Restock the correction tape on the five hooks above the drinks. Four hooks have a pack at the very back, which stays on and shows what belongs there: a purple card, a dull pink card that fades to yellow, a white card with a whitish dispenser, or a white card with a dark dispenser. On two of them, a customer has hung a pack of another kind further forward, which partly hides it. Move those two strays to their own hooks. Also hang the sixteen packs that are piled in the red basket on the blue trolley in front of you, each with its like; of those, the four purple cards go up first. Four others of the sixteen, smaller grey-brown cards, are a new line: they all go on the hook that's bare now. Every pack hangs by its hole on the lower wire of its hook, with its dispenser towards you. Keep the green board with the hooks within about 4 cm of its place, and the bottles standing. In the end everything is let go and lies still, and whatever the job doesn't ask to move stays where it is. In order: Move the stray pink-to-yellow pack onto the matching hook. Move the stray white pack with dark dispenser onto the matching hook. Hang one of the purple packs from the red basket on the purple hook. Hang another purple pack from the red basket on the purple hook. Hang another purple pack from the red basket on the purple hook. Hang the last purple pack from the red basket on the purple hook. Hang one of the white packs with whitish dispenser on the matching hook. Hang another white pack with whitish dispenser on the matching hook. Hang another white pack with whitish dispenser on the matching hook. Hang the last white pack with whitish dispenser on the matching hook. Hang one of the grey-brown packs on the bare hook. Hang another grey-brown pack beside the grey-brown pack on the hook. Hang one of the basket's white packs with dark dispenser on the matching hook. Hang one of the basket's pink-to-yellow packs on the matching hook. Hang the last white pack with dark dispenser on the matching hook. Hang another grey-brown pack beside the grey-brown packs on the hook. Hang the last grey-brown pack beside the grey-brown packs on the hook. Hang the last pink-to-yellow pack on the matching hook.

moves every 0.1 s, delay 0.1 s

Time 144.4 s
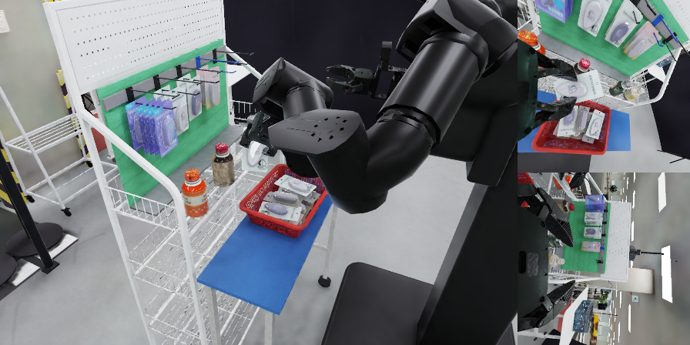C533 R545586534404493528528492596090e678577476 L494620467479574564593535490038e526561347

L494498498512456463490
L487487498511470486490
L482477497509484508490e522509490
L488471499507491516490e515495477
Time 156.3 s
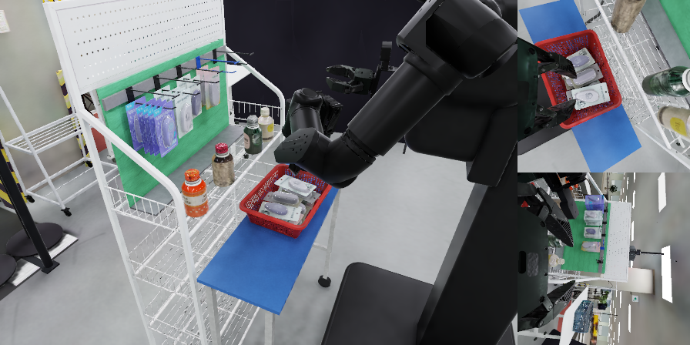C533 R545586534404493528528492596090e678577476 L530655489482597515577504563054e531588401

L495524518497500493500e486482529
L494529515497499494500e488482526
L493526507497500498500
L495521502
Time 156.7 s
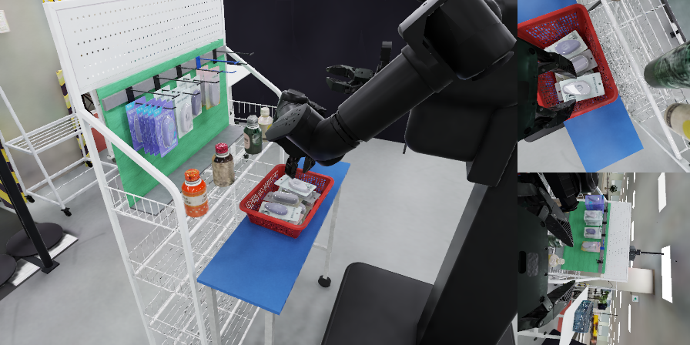C533 R545586534404493528528492596090e678577476 L529664497493599512577498563054e528583412

L497517499
L499514501
L499508501500500501468
L499503500500500501468
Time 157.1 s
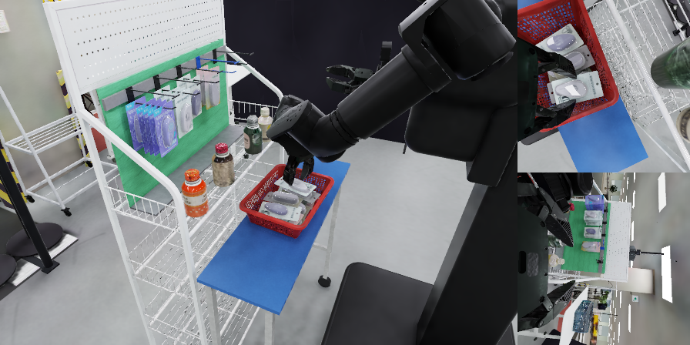C533 R545586534404493528528492596090e678577476 L528671498493599511578498563054e528583415

L500500500500500500475
L500500500500500500485
L500500500500500500485
L500500500500500500485
L500488499501500501490
L500475499501500503490
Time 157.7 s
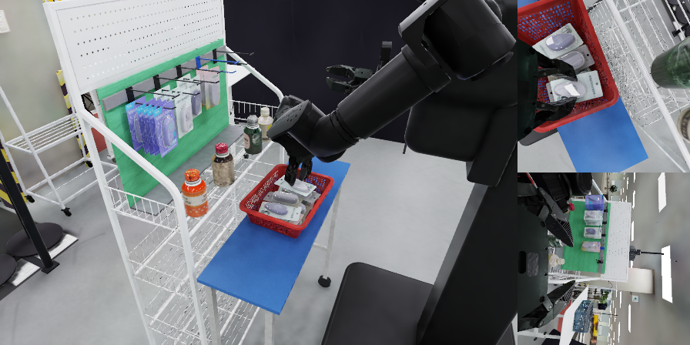C533 R545586534404493528528492596090e678577476 L528671498493599511578499563038e529583415

L501458500504500508490e490497481
L502448501507500513490e489497476
L503466501506501509490
L505487503503501502490
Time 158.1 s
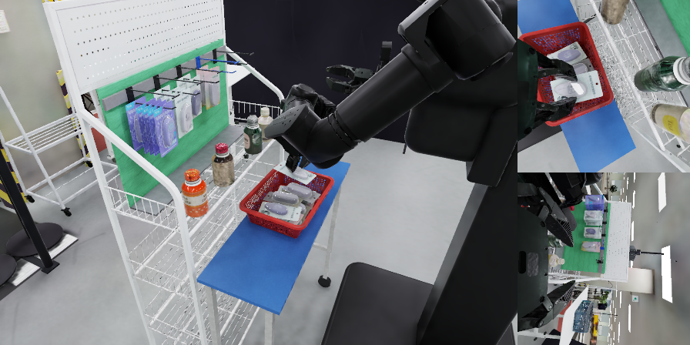C533 R545586534404493528528492596090e678577476 L528655497480597516577505564038e525582408

hold
hold
hold
L487483492506501505490
L474466485513501510490
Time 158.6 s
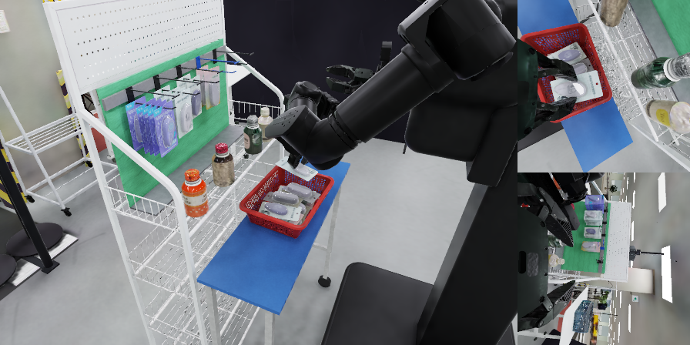C533 R545586534404493528528492596090e678577476 L528654497479596517577505564038e525582407

L469456482516501512490
L474454484516502511490
L474455484515502512490
L473456483515501513490
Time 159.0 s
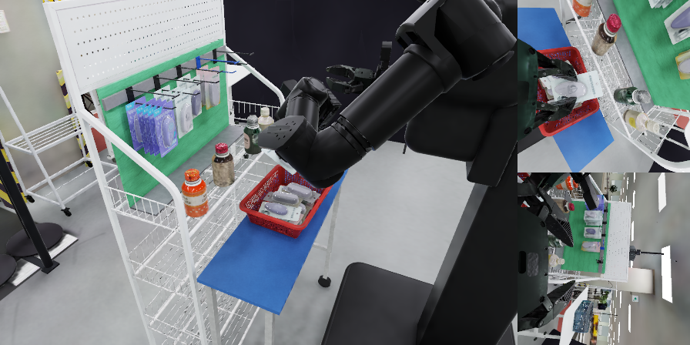C533 R545586534404493528528492596090e678577476 L514637489463585537577506564038e521579385

L474457483513499514490
L474458482512498515490
L477459484511498516490
L477462482509496516490
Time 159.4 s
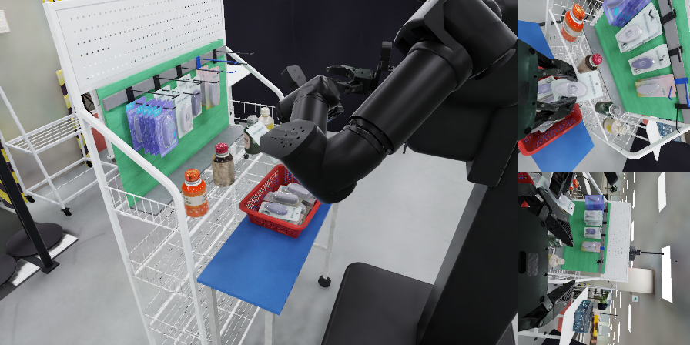C533 R545586534404493528528492596090e678577476 L503621482447569549574510566038e521574369

L477464485508496516490
L475465486508495516490
L471470489508494515490
L467474491507494515490
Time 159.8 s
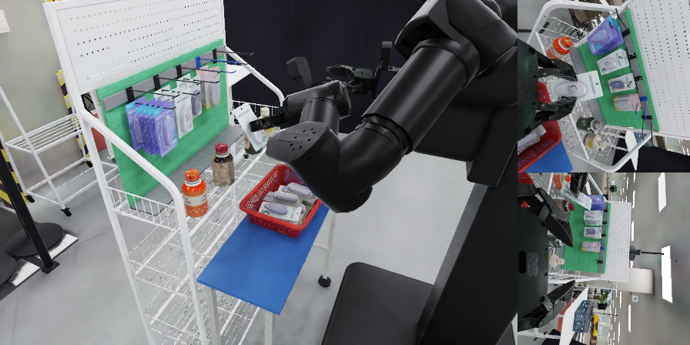C533 R545586534404493528528492596090e678577476 L492606475429547552566519573038e524570359

L465483494506495514490
L466489497505495512490
L470494497504495509490
L483496499503497505490e504507502
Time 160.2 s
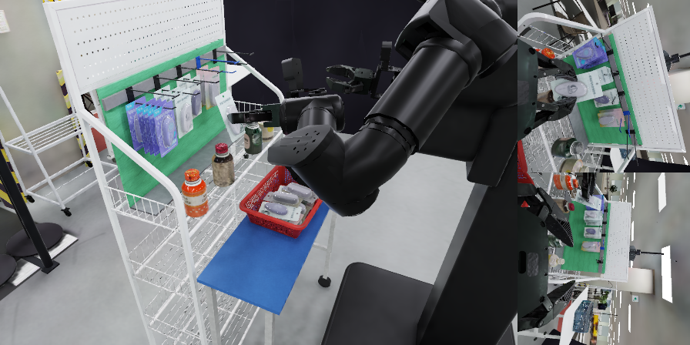C533 R545586534404493528528492596090e678577476 L478597473417526549555524580038e525570356

L486499501502498504490e504508503
L484498502502498504490
L482498501502497504490
L485498501502498504490
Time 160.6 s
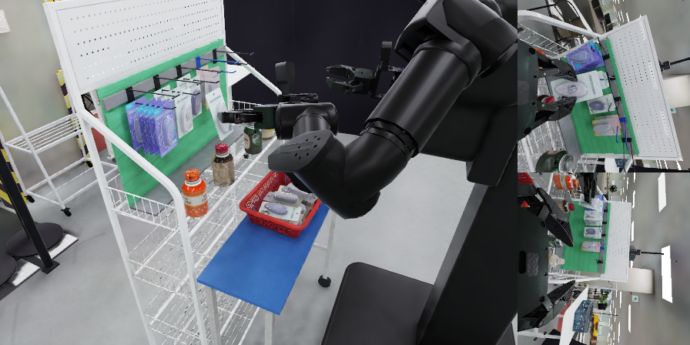C533 R545586534404493528528492596090e678577476 L470595473413517547550525583038e526572358

L488498502502498503490
L491499501501498502490
L492499501501499502490
L492498500501499503490
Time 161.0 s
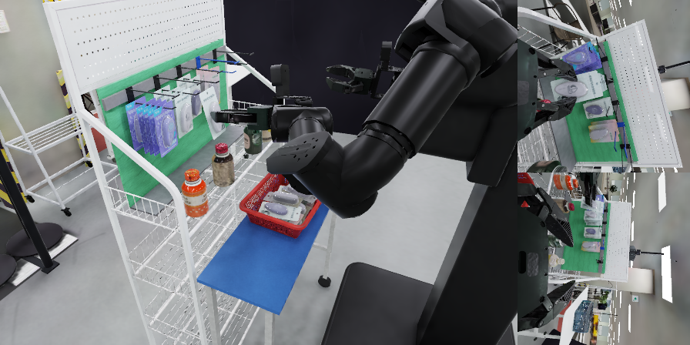C533 R545586534404493528528492596090e678577476 L466595473412513545547525585038e526573359

L492498501
L493499502501499502490
L495499501
hold
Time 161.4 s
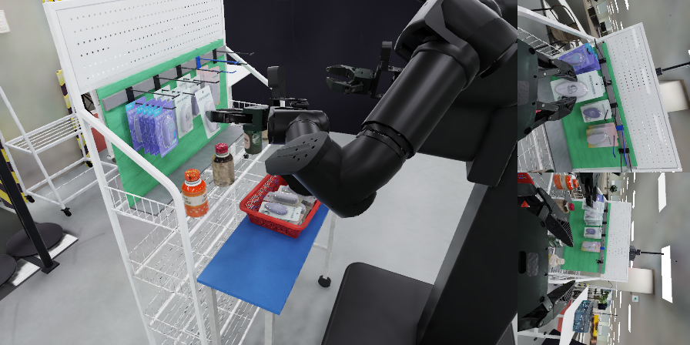C533 R545586534404493528528492596090e678577476 L463594473411510544545526586038e526574360

hold
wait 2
L499501501
L497502502
L496502502
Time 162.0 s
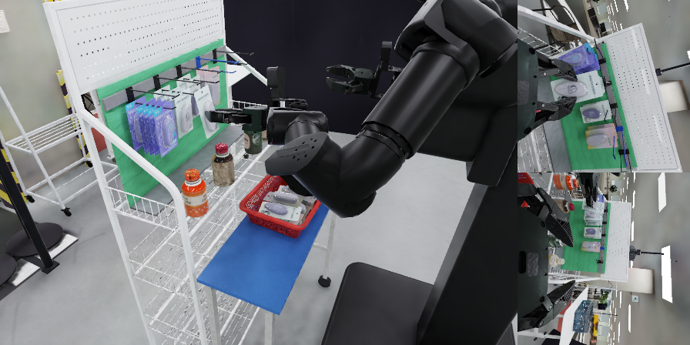C533 R545586534404493528528492596090e678577476 L462595474410509544544526586038e526574361

L496501502
L495500503
L495500503
L494500502
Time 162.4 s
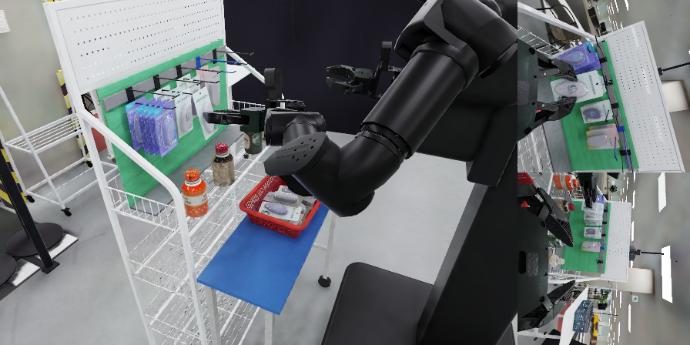C533 R545586534404493528528492596090e678577476 L461596474411509544545526586038e526575361

L493501503
L495500502
L497499501
L499498500
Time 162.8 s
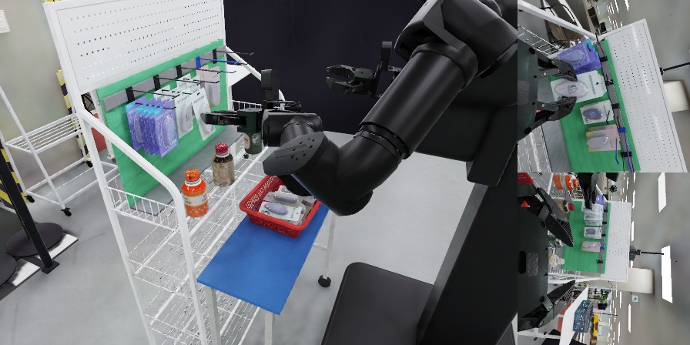C533 R545586534404493528528492596090e678577476 L459597475411510544545526586038e525575363

L499498500
L499498500
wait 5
L496502502
L492504504
Re511497522 L490503505
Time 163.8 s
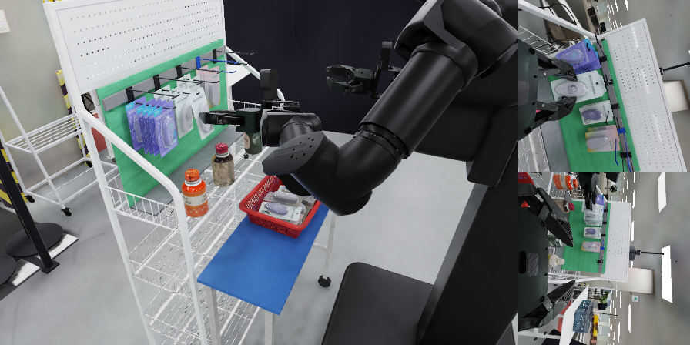C533 R545586534404493528528492596090e678577476 L458596475411509544545526586038e525575363

Re514495530 L491501504
R500501497 L492500503
L493502503
Re511495530 L493501503
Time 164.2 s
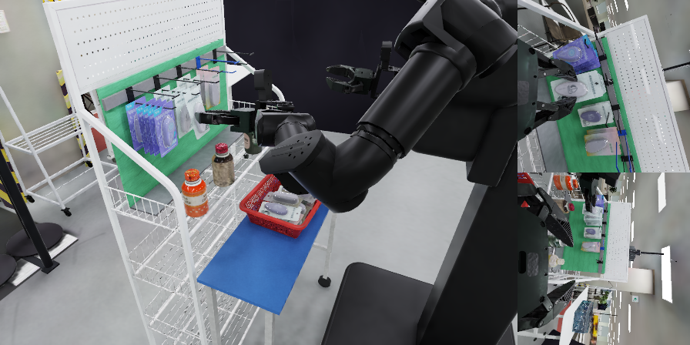C533 R545586534404493528528492596090e681575482 L454597477411509544544526586038e524576365

Re513493539 L493501503
L494501502
L497501501500500500517
Re505497518 L499501501500500500517
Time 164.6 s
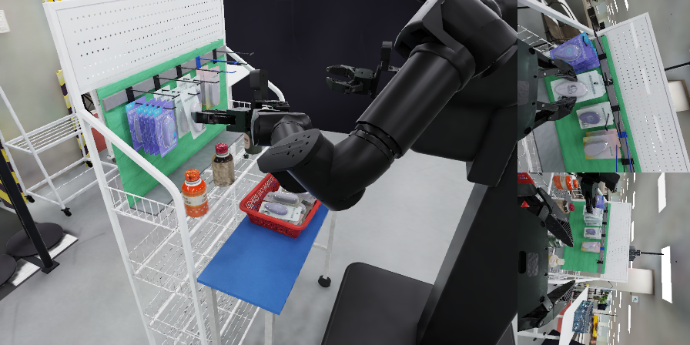C533 R545586534404493528528492596090e683574489 L452597478410509544544526586039e524576366

Re505497518 L500501501500500500515
L501501501500500499506
hold
hold
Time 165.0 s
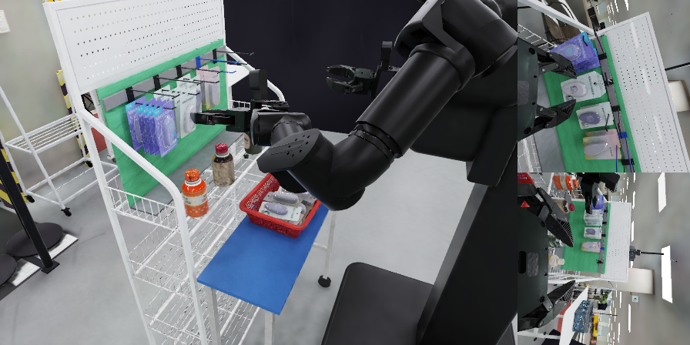C533 R545586534404493528528492596090e684574492 L452597478411509544544526586054e524576366

hold
hold
hold
hold
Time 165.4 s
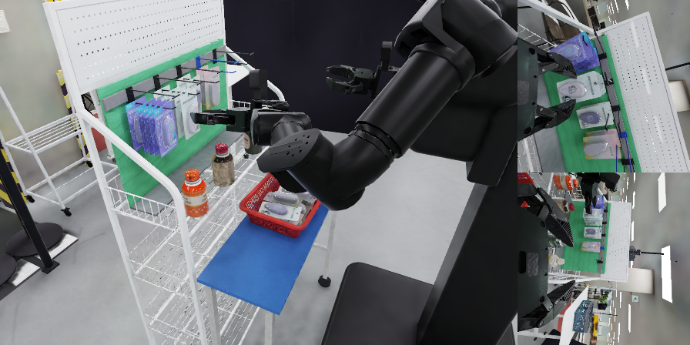C533 R545586534404493528528492596090e684573493 L452597478411509544545526586054e524576366

hold
hold
R498510496496495495467 L510500494
R496521492492491489467 L521501489
R496519493493491489472 L525506480501500499500
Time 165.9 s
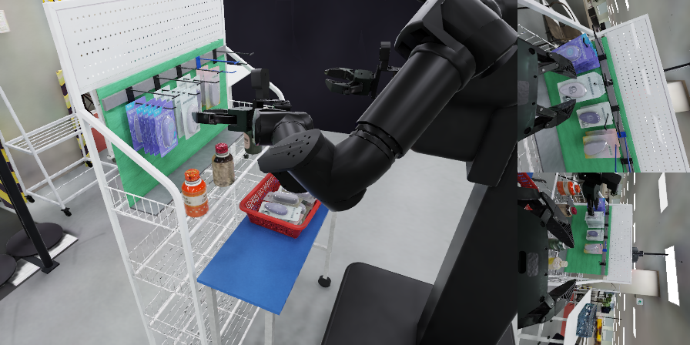C533 R544589534403497525526494596086e685573494 L453597478410509543544525586054e524576366

R496513494494492491487e504494523 L523509474501500497500
R497513494494493492500e502495523 L521510469501499496500
R498508496497495495500 L515506480
R498509496497496495500 L513509479501500497500
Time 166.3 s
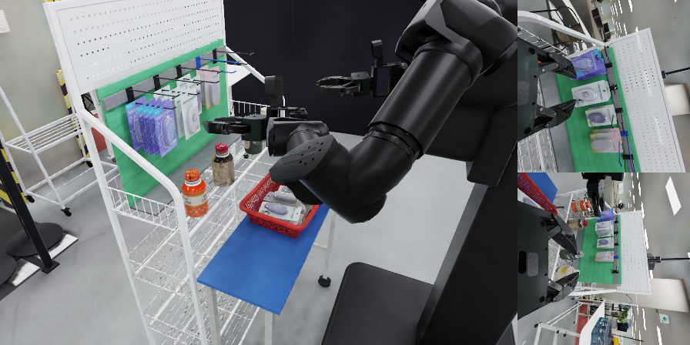C533 R543597530402514512513502599057e686570504 L462599467410511543544523587054e529573355

R497512495495494493500 L512511472502500496500
R496513494495493492500 L514515466502499495500
R497507498497495495500 L511510479501499497500
R497507497497495495500 L508513479501499497500
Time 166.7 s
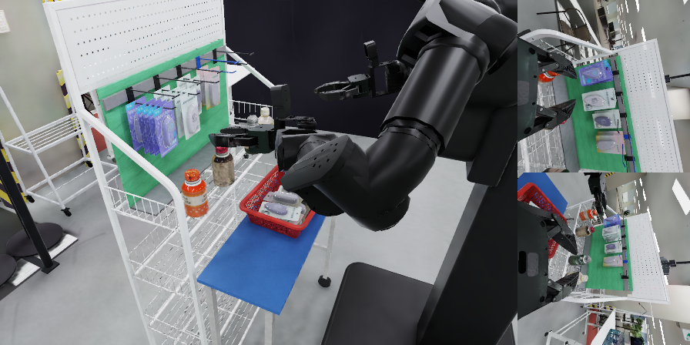C533 R542602528403524503506509599057e685570510 L467603456410515542544518588054e532569347

R497512496495494493500 L506517474502500496500
R497513495495493492500 L507524468501499495500
R497507498497496495500 L505517478501499496500e511495487
R497508498497496495500 L503518480501500496500e511496489
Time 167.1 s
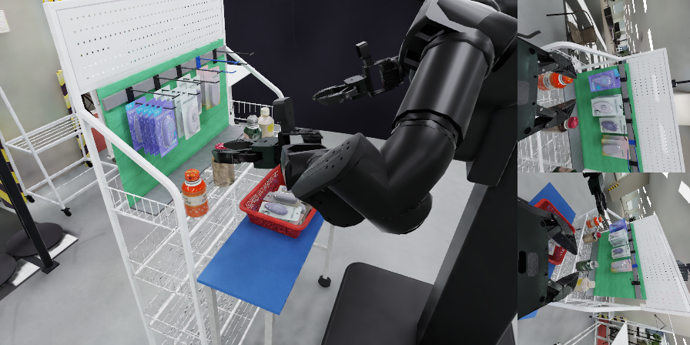C533 R541607526406533494499515599057e683571515 L469608447411517541544514589054e535565341

R497513495495494493500 L500521475502499497500
R497514496495493492500 L500527469501498496500
R498509499497496495500 L502520479500499497500
R497509499497496495500 L501520479500499497500
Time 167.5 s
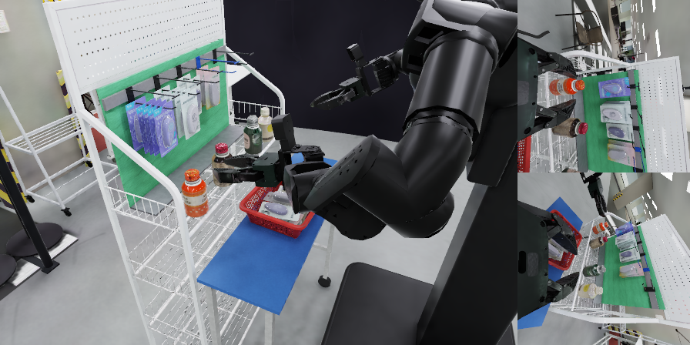C533 R540612523410541484493523597057e680572522 L470616439411521541544509590054e539563337

R497513494495494493500 L501523476502500496500
R496514494495494492500 L501528470501499495500
R497510496496496494500 L501520479500499497500
R495511494498498493500 L501520480501499497500
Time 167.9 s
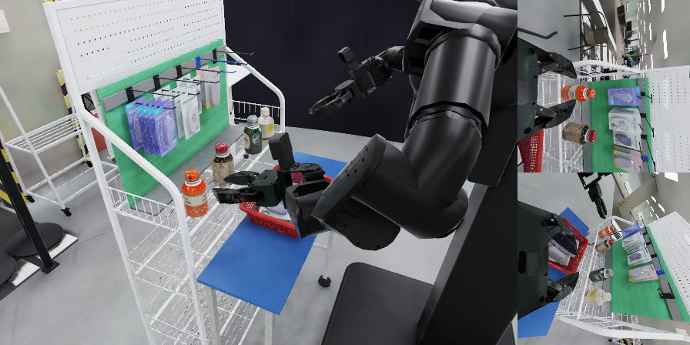C533 R539617521416548474488531594057e674574529 L470625429412525541543505590054e542562335

R494516489498498490500 L501523475502499496500
R492517486498498489500 L502528469501499495500
R494511492499499493500 L501519479500499497500
R492513486501501491500 L501509490
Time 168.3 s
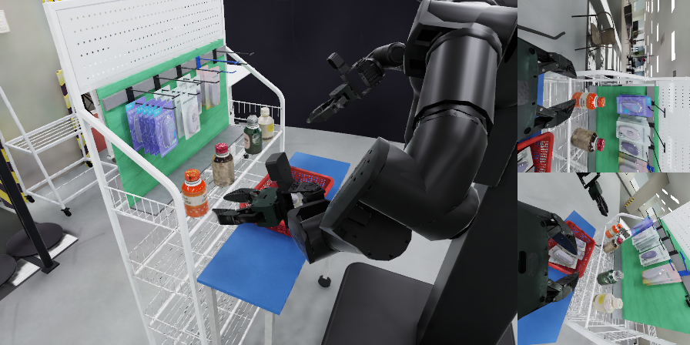C533 R538623517424558471491535593057e666578534 L470632421413528541542500591054e543561334

R490520479502504485500 L500502498
R489512480501502490500
R488511482502503491500
R489519479503506486500
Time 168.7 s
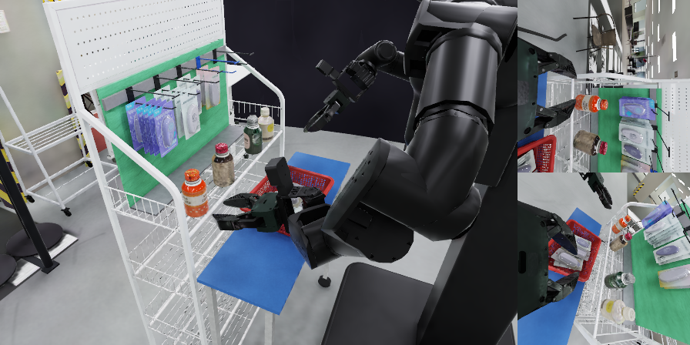C533 R535630510434571476501533594057e652588532 L470635418413529540541500591054e544561334

R489512480502503490500
R488513482502503490500e465510498
R489519479503506486500e459508498
R491515481502504489500
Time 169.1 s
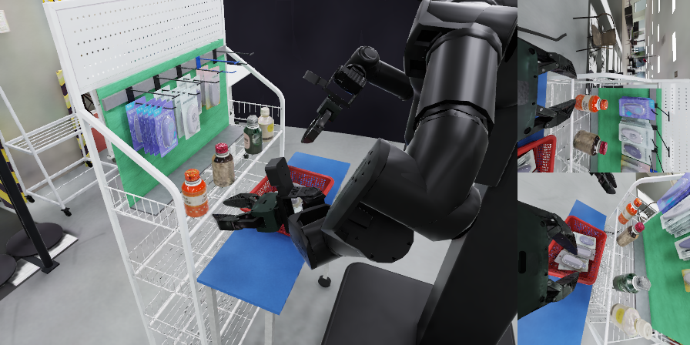C533 R531636503444581482512529595057e638596526 L470635418413529540542500591054e544561334

R490515481502503489500
R488519479504505486500
R489514479502503490500e470500500
R491514482501504490500e473496506
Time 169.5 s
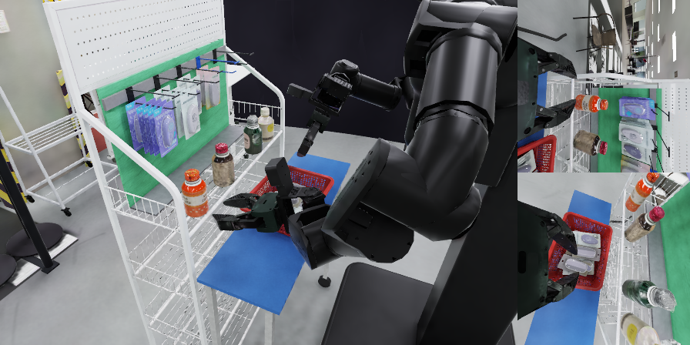C533 R528643495459591490524521595057e623599520 L470635418413529540542500591054e544561334

R491515486503505489500
R491514479502503489500
R494508490501502494500e481495505
R495506493501502495500e484493512
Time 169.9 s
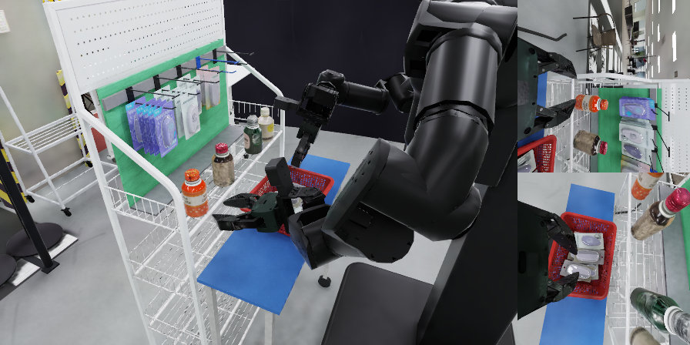C533 R525649488473596495532514594057e612599519 L470635418413529540542500591054e544561334

R495507495503502495500
R494507490501501495500
R495505493501501496500e482490513
R496504496502502497500e484490513
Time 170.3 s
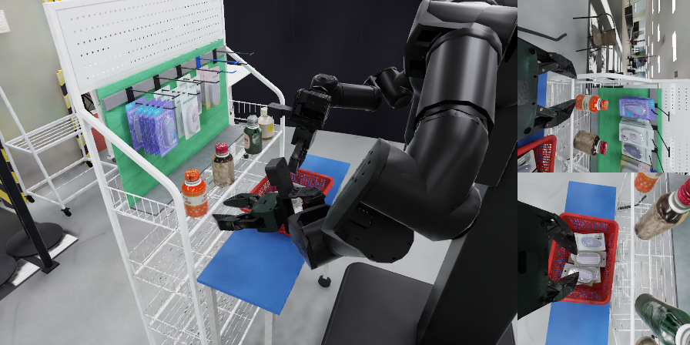C533 R523652484481598496536510593057e605596523 L470635418413529540542500591054e544561334

R496504496502501497500
R497504495501501497500
R496503495500501497500
R497502496501501498500e487491508
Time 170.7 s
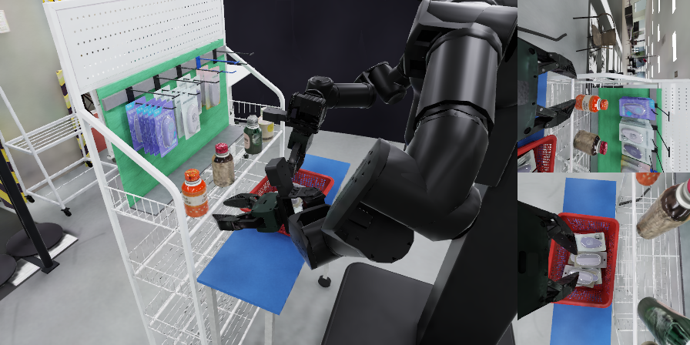C533 R522654482485599498538507592057e600594525 L470635418413529540542500591054e544561334

R497501498e491493507
R498500501
hold
R498499501
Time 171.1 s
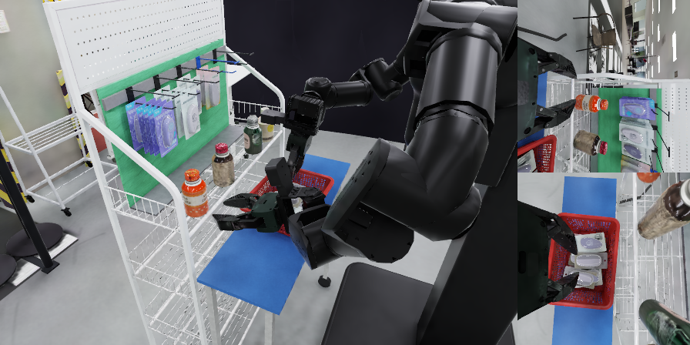C533 R522655481487599499539506592057e597591527 L470635418413529540542500591054e544561334

R498499500
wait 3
R494513501496499495500
R488526503493499489500
R490523508496500491500
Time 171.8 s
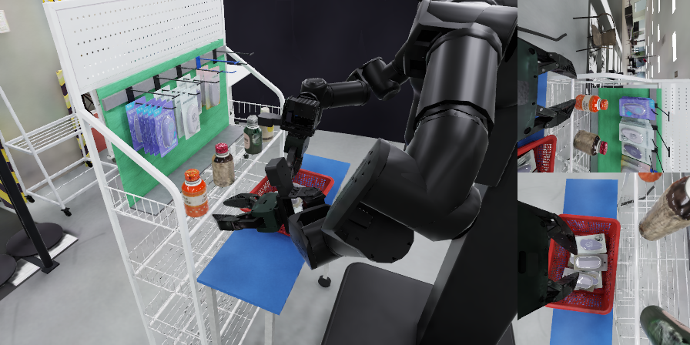C533 R520658480491599495538508592057e594590526 L470635418413529540542500591054e544561334

R494524505498500494500e478485504
R497530500497500495500e478485501
R497526505500500497500
R501521503
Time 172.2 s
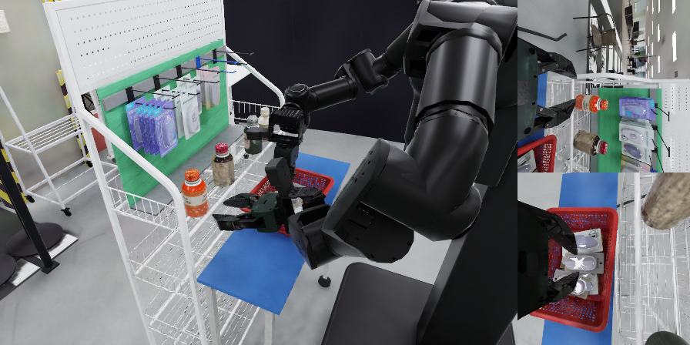C533 R517668481499599490539510592057e584585526 L470635418413529540542500591054e544561334

R501516499
R501514499
R501507500500500499466
R501502500500500499466e497497502
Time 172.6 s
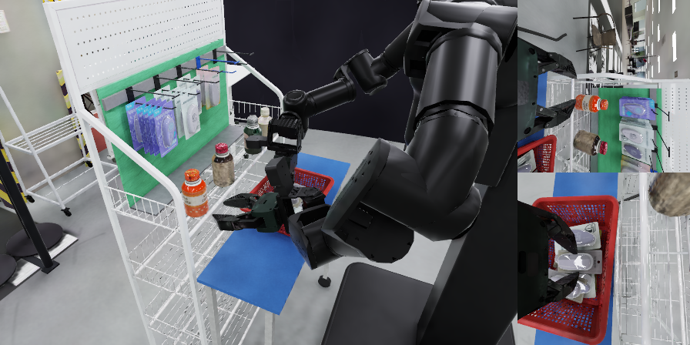C533 R517674481500600490539509592054e583585524 L470635418413529540542500591054e544561334

R500500500500500500474
R500500501500500501487
R500500500500500500487
R500500500500500500487
